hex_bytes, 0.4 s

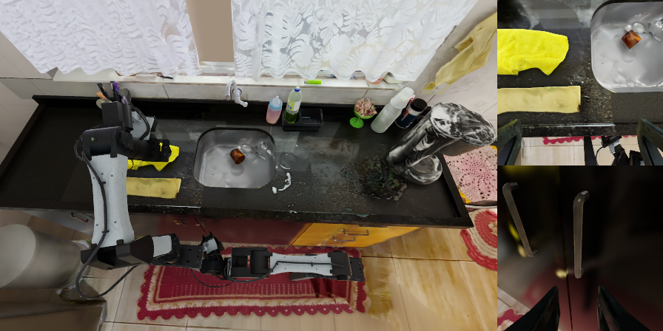R -199 1123 226, -43 26 86, 89 -2 45, 34. L -305 613 388, 2 89 46, 100 0 -5, 98. Camera 919, 0 88 48, 100 0 0

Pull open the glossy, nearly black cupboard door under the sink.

8837E19E67FD7E6800BD9800800800800800800000
